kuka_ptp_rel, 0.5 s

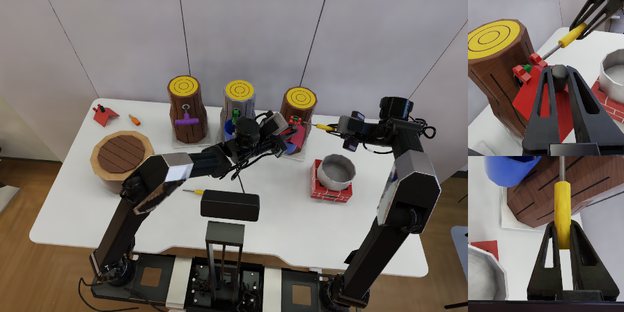R joints -9 111 -97 42 50 -88, 415 -268 201, 49 68 -54, 83 -17 54, 12. L joints -52 124 -91 -28 -2 12, 373 -145 233, 60 -79 -10, -79 -58 -21, 15. Camera -154 -17 865, 55 4 -83, 10 -99 3

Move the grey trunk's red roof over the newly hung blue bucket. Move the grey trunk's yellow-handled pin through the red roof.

R: PTP_REL {A1 0.09, A2 -0.27, A3 0.00, A4 0.07, A5 -0.21, A6 0.11}
R: GRIP(0.0)
L: PTP_REL {A1 0.59, A2 1.15, A3 -0.61, A4 -0.13, A5 -0.63, A6 -0.12}
L: GRIP(0.0)
